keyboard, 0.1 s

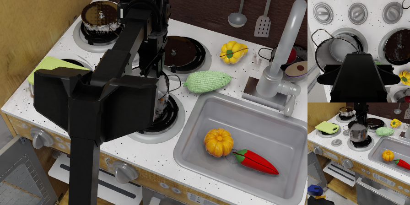R 0 517 464, 0 100 0, 40 0 92, 6. Camera 672, 0 80 60, 100 0 0

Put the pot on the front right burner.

> d3 f5 s1 x6
